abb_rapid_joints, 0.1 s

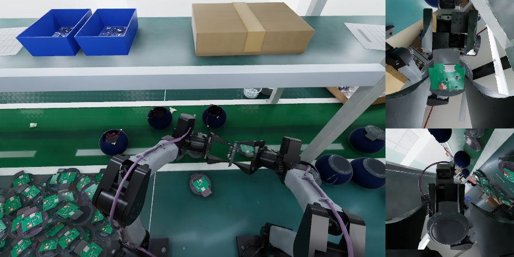R joints -16 72 35 -8 -61 91, 296 -141 184, 57 74 -34, -68 19 -71, 76. L joints -27 99 63 0 66 -101, 271 -95 222, -11 -96 -24, 68 -25 69, 58. Camera -83 44 799, 63 -2 -77, -3 -100 0
T_ROB_R: MoveAbsJ [-16.0,71.6,35.4,-7.9,-60.7,90.6], vmax, fine, tool0;
T_ROB_R: g_MoveTo 76.3;
T_ROB_L: MoveAbsJ [-26.8,98.9,62.9,-0.1,66.0,-100.7], vmax, fine, tool0;
T_ROB_L: g_MoveTo 57.6;

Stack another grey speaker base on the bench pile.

T_ROB_R: MoveAbsJ [-16.7,80.0,46.8,-21.8,-57.8,67.3], vmax, fine, tool0;
T_ROB_R: g_MoveTo 76.8;
T_ROB_L: MoveAbsJ [-24.7,95.1,64.9,-14.9,61.1,-89.5], vmax, fine, tool0;
T_ROB_L: g_MoveTo 42.8;
